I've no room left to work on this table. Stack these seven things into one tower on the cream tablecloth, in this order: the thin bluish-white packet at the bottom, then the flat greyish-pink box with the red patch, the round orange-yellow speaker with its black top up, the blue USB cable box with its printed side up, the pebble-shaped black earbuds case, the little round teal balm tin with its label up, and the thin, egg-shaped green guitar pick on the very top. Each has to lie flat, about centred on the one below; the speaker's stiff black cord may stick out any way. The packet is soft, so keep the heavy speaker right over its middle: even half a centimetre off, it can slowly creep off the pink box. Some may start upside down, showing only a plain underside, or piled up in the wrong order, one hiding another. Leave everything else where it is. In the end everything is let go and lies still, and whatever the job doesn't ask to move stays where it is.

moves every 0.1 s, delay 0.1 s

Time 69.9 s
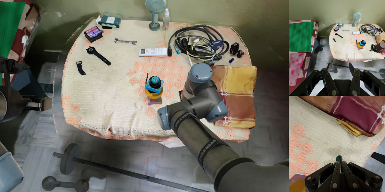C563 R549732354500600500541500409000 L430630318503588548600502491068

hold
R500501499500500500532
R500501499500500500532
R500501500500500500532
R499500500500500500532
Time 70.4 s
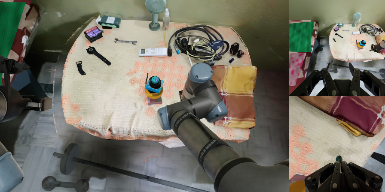C563 R549732354500600500541500409008 L430630318503588548600502491068

R499501501500500500518
R499502501
R499502501
R499503501
R499503500
R499503500
R499502500
R500502500
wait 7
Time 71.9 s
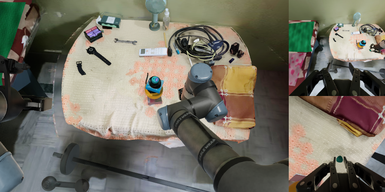C563 R549732355500600500541500409033 L430630318503588548600502491068

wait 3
R500500500500500500468
R500500500500500500468
R500500500500500500468
hold
R500500499500500500476
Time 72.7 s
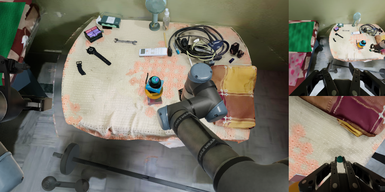C563 R549732355500600500541500409024 L430630318503588548600502491068

R500500499500500500476
R500500499500500500476
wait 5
R500500499
hold
hold
hold
hold
R500493499
R500486499
R500467500
R499450501
R492433506500495500490
R485422510500490500490
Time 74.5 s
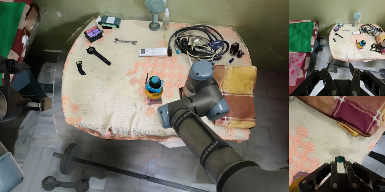C563 R549728354500600500541500409024 L430630318503588548600502491068

R469421519500478500490
R456423527500468500490
R441429537500457500490
R430434543500450500490
R426442546500447500490
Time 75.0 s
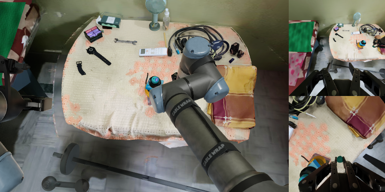C563 R539704361500600500562500422024 L430630318503588548600502491068

R425449546500446500490
R436462539500454500490
R447473532500461500490
R463486522500473500490
R477495514500483500490
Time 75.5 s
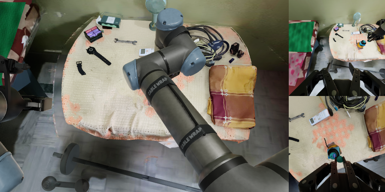C563 R518690373500600500592500462024 L430630318503588548600502491068

R487500508500491500490
R493501504500495500490
R496501502
R498501500
hold
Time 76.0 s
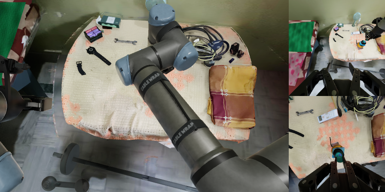C563 R514690375500600500596500472024 L430630318503588548600502491068

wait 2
R499503500
R499505500
R499511500
R499517500
R499520500
R499521500
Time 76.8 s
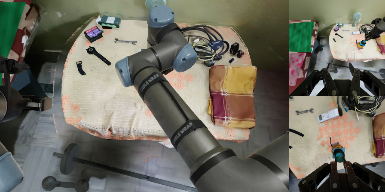C563 R513692375500600500596500473024 L430630318503588548600502491068

R499517500
R500513500
R500509500
R500505500
R500503500
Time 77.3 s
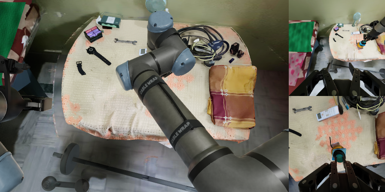C563 R513696375500600500596500473024 L430630318503588548600502491068

hold
hold
hold
R500501500500500500526
R500501500500500500526
R500500500500500500526
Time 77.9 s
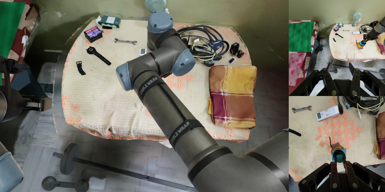C563 R513697375500600500596500473024 L430630318503588548600502491068

R500500500500500500526
R500497500500500500518
R500495500
R500488500
R500481500
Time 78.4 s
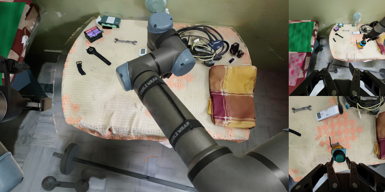C563 R513697375500600500596500473050 L430630318503588548600502491068

R499472499
R499465497
R496461490
R494459483
R492461476
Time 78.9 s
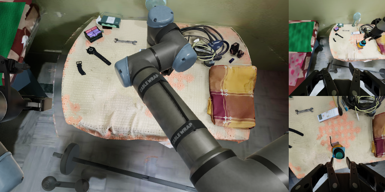C563 R513690374500600499596500473050 L430630318503588548600502491068

R490463470
R491470472
R493477475
R495484482
R497490489
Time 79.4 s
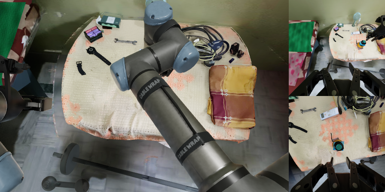C563 R511680367500600500596500473050 L430630318503588548600502491068

R498494494
R499496497
R500497498
R500497499
R500498499
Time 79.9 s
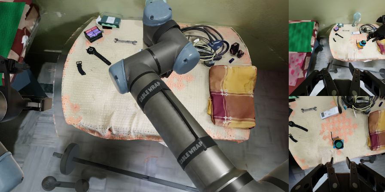C563 R510679365500600500596500473050 L430630318503588548600502491068

R500498499
hold
hold
hold
hold
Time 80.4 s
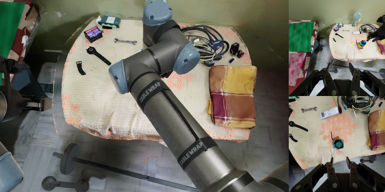C563 R510678365500600500596500473050 L430630318503588548600502491068

hold
hold
hold
hold
hold
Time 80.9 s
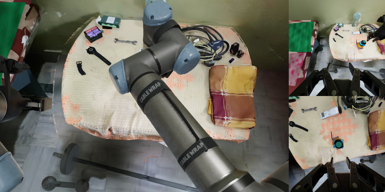C563 R510678364500600500596500473050 L430630318503588548600502491068

done
